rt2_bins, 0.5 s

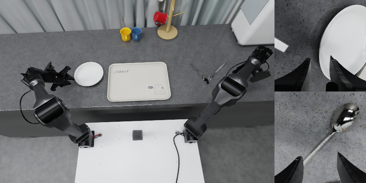R 290 -634 79, 15 -26 -95, -22 93 -29, 44. L 304 380 70, 35 -37 -86, 54 -67 51, 29. Camera -188 -5 840, 46 0 -89, -5 -100 -2

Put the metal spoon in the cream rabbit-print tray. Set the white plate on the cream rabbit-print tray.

0 129 120 87 146 144 125 144 138 116 99 126 133 128 178
